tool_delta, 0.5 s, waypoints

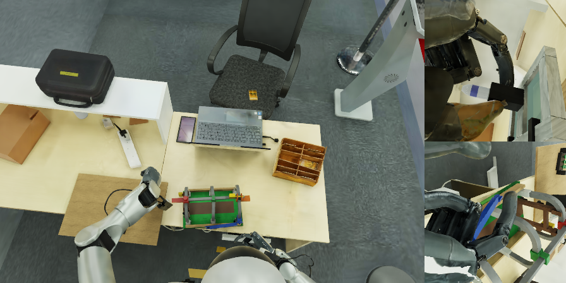R 110 1153 134, -98 15 -16, -20 -25 95, 38, tips 26 106 128, 18 150 137, 2 107 74, -19 110 78, -39 109 74. L -282 1243 419, -71 70 12, -31 -16 -94, 15, tips 56 -117 111, 56 -140 128, 28 -105 68, 7 -114 72, -12 -119 68. Camera 1320, 1 89 46, 100 -1 0

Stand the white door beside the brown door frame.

R500500500500500500503i500500500r500500500 L539570471505549459485t500500500r500500500l500500500
